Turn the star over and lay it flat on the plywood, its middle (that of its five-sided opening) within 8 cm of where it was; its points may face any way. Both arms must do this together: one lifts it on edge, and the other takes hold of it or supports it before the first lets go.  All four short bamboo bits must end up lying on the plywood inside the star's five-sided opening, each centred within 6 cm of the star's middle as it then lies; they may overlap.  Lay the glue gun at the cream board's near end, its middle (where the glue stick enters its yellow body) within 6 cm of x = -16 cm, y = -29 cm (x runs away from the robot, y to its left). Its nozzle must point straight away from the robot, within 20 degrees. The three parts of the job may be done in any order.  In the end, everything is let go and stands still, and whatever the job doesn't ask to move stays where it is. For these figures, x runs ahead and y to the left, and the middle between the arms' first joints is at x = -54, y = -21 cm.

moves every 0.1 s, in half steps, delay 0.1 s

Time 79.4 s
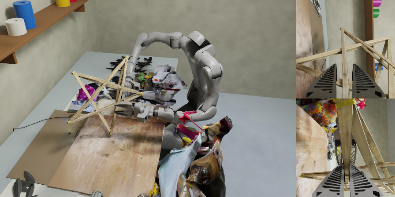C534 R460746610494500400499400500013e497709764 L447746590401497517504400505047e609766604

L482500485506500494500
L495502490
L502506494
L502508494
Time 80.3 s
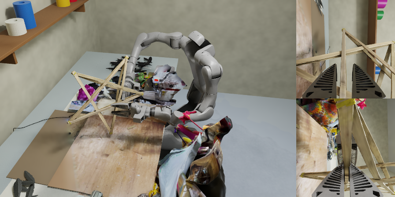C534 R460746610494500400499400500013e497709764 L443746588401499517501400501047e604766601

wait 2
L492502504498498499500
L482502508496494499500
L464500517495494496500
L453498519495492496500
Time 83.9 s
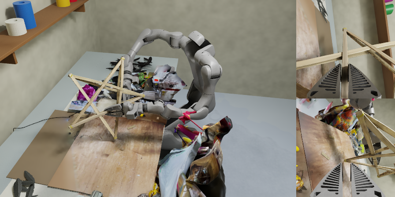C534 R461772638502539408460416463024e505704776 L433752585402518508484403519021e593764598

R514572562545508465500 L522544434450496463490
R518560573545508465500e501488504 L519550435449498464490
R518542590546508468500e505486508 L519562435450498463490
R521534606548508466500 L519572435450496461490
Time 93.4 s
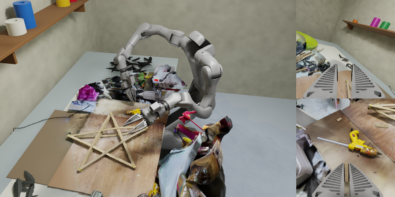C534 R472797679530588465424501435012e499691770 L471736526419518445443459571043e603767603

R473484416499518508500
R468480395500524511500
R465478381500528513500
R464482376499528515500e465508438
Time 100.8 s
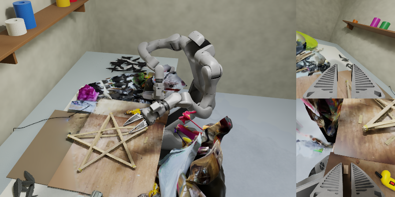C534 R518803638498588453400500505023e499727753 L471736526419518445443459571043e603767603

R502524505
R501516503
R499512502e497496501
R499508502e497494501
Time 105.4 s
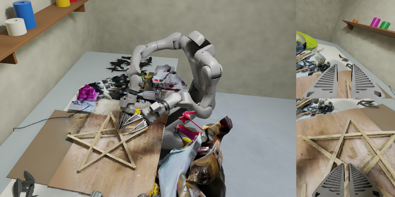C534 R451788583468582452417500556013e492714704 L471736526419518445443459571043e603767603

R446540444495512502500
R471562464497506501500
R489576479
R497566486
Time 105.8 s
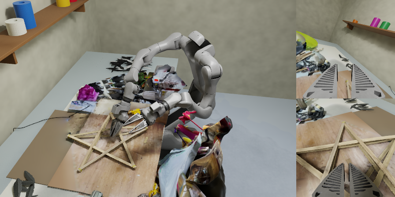C534 R440797573463579452422501562013e500715690 L471736526419518445443459571043e603767603

R498552489
R499532491
R499520496
R501510498500500500514
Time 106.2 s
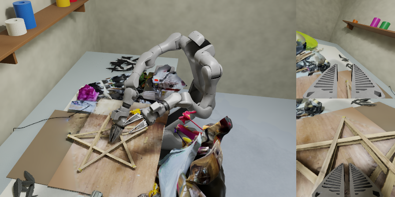C534 R439803571463579452422501562013e504718686 L471736526419518445443459571043e603767603

R504508501500500500512
R503508503502500501507
R501508504e508510496
R501506504
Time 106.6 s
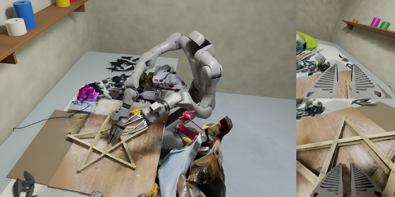C534 R439803571463579452422501562023e504718685 L471736526419518445443459571043e603767603

R505508504
hold
hold
hold
hold
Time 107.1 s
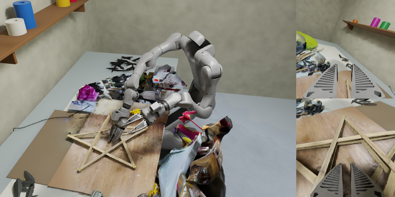C534 R440804571463580452422500562023e505719685 L471736526419518445443459571043e603767603

hold
hold
R503492503
R506482506
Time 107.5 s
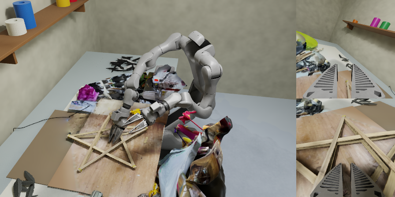C534 R440804571462580453422500562023e504719686 L471736526419518445443459571043e603767603

R510454512
R510428514
R511408521503494499514
R519404530504490499514
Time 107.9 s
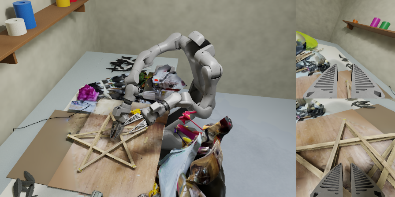C534 R444793574464581453421500561029e499716691 L471736526419518445443459571043e603767603

R537432552513478498509e465468538
R555464571521466495500e469470538
R575500593526456492500
R583512600524450492500
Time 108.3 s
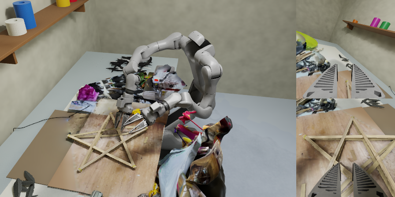C534 R454785585475586456411498546037e494710697 L471736526419518445443459571043e603767603

R583524605524450492500
R580524601522452493500
R569526578515464493500
R559530560511474493500e484472539
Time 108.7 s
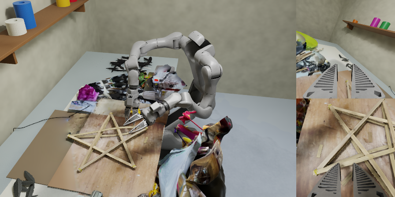C534 R471791603494593465401499513037e488705706 L471736526419518445443459571043e603767603

R541526534505486498500e488472528
R519506507499494502500
R507498498
hold
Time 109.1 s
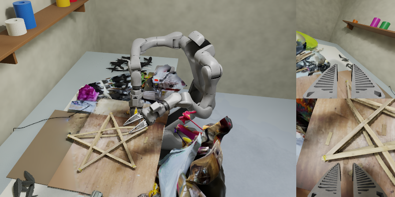C534 R479795609499595468400500503037e487703711 L471736526419518445443459571043e603767603

hold
hold
R501518492498500499495
R500538483498498499495
R503548480501498498494
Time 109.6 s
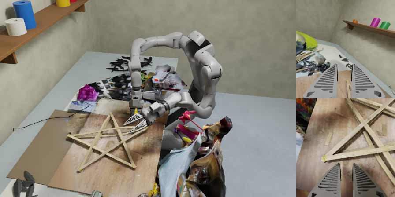C534 R478798608499595467400500503032e487704710 L471736526419518445443459571043e603767603

R508544479501500498494
R506532483501500498495e506502483
R506526489e502496488
R502506488
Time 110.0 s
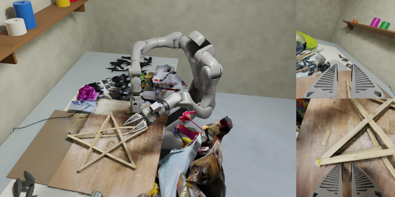C534 R479806606500595469400501503026e488706707 L471736526419518445443459571043e603767603

R503502492
R501504496
R501504496
R501504496
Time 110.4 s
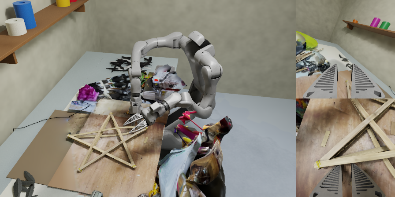C534 R479806604500595468400501503026e489706706 L471736526419518445443459571043e603767603

R503504499
R502504501e497490501
R502506501e497490501
hold
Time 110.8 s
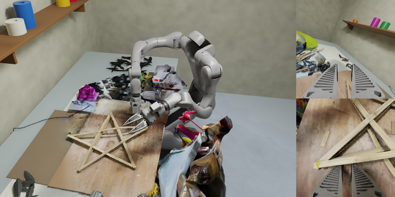C534 R479807604500595468400501503026e489705706 L471736526419518445443459571043e603767603

R501504498
R503504499
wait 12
R501502498500498500495
R501502498500498500495
R503502499500500500494
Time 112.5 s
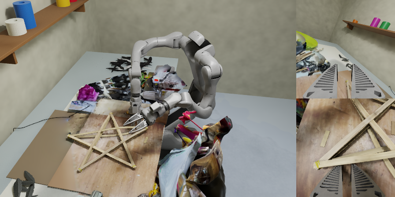C534 R479807604500595468400501503023e488704706 L471736526419518445443459571043e603767603

R502500501500500500494
R504500501500500500494
R504498499500500500494
R502498501500500500494
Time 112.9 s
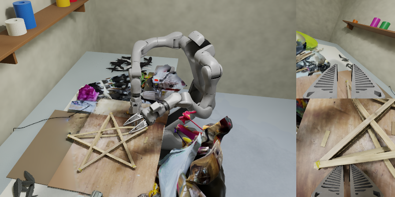C534 R479807604500595468400500503015e488704706 L471736526419518445443459571043e603767603

R500498500500500500495
R500496500500500500495
R500494500500500500495
R499494508500500500507
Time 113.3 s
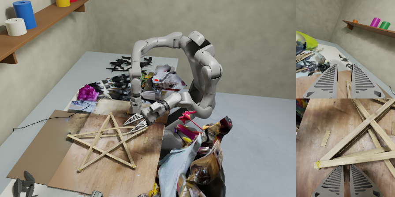C534 R479807604500595468400500502015e488704706 L471736526419518445443459571043e603767603

R499494515
R497488525
R499482532
R497454525
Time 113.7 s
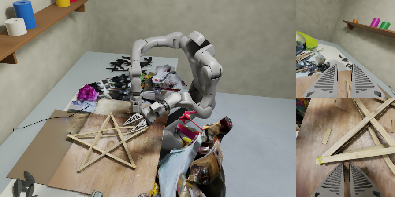C534 R480806608500595468400501502015e487703709 L471736526419518445443459571043e603767603

R495428513
R492428504
R493444502
R496470501
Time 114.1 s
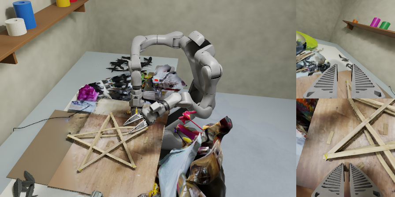C534 R480795610500595468400501503015e486697712 L471736526419518445443459571043e603767603

R496488499e497480503
R498496499e499486504
R499494497
R501496496
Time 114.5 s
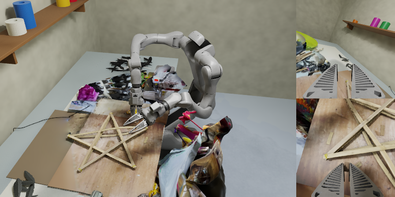C534 R479792611499595469400500503015e485694712 L471736526419518445443459571043e603767603

R503498497
hold
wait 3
R490494488496506501509
R478490477494510500500
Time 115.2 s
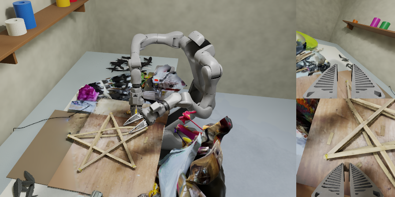C534 R479792610499595468400500503015e485694712 L471736526419518445443459571043e603767603

R451486459489524500500
R433484439485534501500
R416484421478542501500
R407488411475546499500
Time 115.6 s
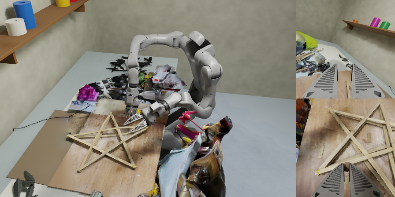C534 R465786597490590458403501525015e486698709 L471736526419518445443459571043e603767603

R405500410473548499500
R407508411472546496500
R427534427476536496500e532572458
R442554443482528496500e537572456
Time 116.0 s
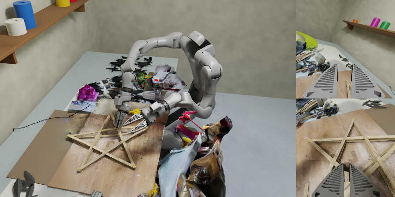C534 R448784581477581447414508550015e490705704 L471736526419518445443459571043e603767603

R471586468491516495500
R489590477495508496500
R496578488
R500564489
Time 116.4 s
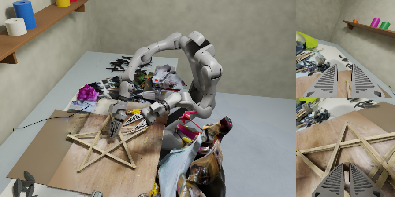C534 R441796574473578443420514558015e496715696 L471736526419518445443459571043e603767603

R500542494
R501528496
R502516501502500501514
R502512505502500501512
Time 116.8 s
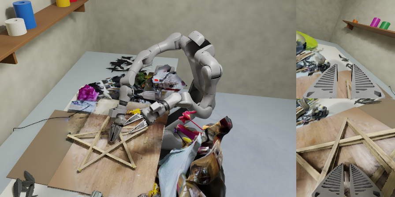C534 R440802571473578443420515558019e499718692 L471736526419518445443459571043e603767603

R502510507502500501506
R499512508
R497512508
R497512508
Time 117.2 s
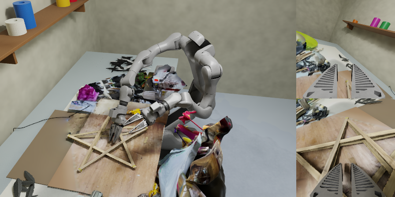C534 R441802571473578443420514558025e499718692 L471736526419518445443459571043e603767603

R500510506
R502508505
R501506504
R497504503
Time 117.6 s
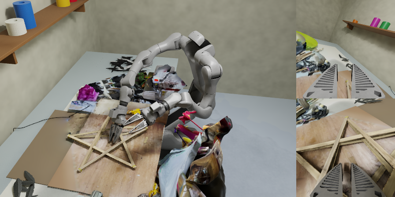C534 R441803572473578444420514558025e499718692 L471736526419518445443459571043e603767603

hold
hold
hold
hold
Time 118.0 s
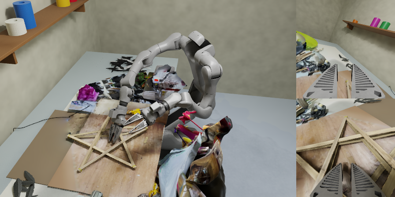C534 R440803572472578444420514558025e499718692 L471736526419518445443459571043e603767603

R504490506
R507480509
R507448517
R504420523
R511410545503504497500
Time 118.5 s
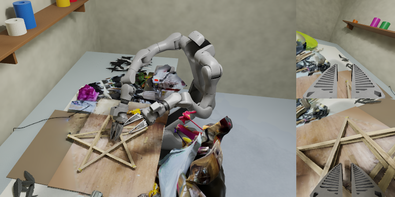C534 R443798575473579444420514558025e496717697 L471736526419518445443459571043e603767603

R520416563507508492500
R536442590510512489500e477498564
R545466610513516488500e482512574
R565514619522520487500
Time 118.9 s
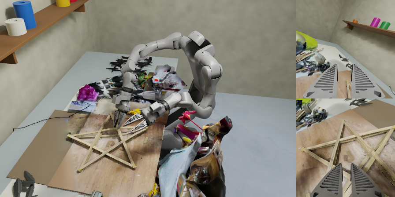C534 R449784588474583451425515564025e490712708 L471736526419518445443459571043e603767603

R568530612526524488500
R568538582527524491500
R551536563529524496500e475376482
R516498525518518504500
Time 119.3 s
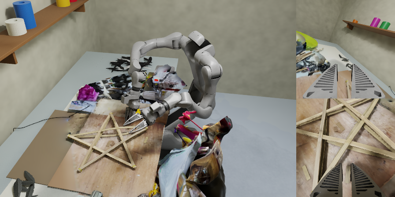C534 R465796611477594474438507578025e487709715 L471736526419518445443459571043e603767603

R506486500509510505500
R506496500504504501500
R499492497
R497492497e499486497
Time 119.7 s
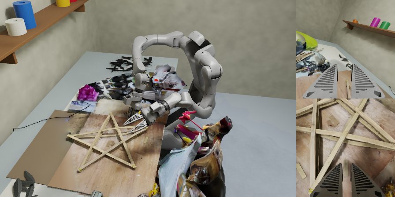C534 R468796614474595482443500582025e486697711 L471736526419518445443459571043e603767603

R498494499e499486497
R499492496
R499492496
R499494497
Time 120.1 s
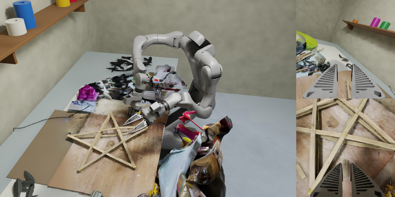C534 R468796614474595482443500582025e486696711 L471736526419518445443459571043e603767603

R499496497
hold
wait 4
R504522501
R507542505500502500500
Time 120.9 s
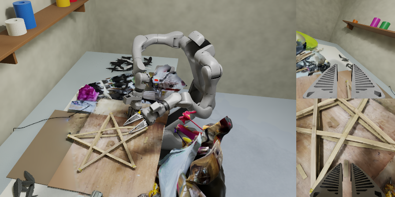C534 R468796613474595481443501582025e486696710 L471736526419518445443459571043e603767603

R508552507
R507550505e503492486
R503536503e502476484
R495508496
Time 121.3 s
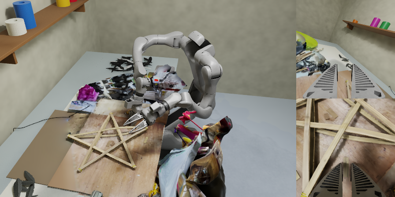C534 R469805614475595482444501583025e486697710 L471736526419518445443459571043e603767603

R495504496
R499508502e502478488
R499508502e501472485
R495498496
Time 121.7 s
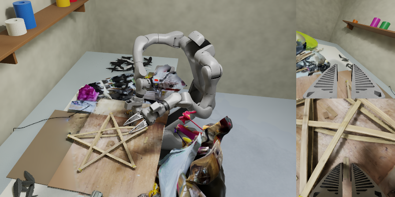C534 R469807614474595481444501583025e486694708 L471736526419518445443459571043e603767603

hold
R499504504
R499504504502500501495e501484492
R499504502502500501495e502482490
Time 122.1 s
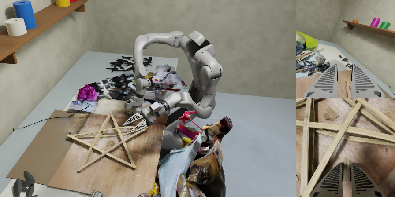C534 R469807614474595481444501583024e487692707 L471736526419518445443459571043e603767603

R498500499499500502495
R499500502500500500495
R499500502500500500495
R500500500500500500495
